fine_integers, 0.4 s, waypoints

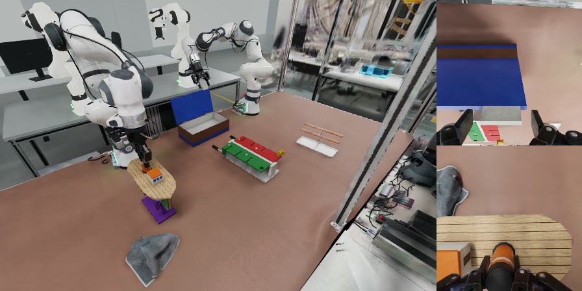R 375 -545 249, 3 0 -100, -100 -3 -3, 31. L -130 131 284, 56 3 -82, -5 100 0, 73. Camera 1050 -716 775, -63 52 -58, 64 77 0
37528,-54456,24948,-22417,21678,-366,3079,-12992,13076,28395,-603,25401,220,7258

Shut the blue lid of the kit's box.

37123,-54702,24939,-22345,21622,-672,1815,-12916,12973,28378,-629,25305,173,7238
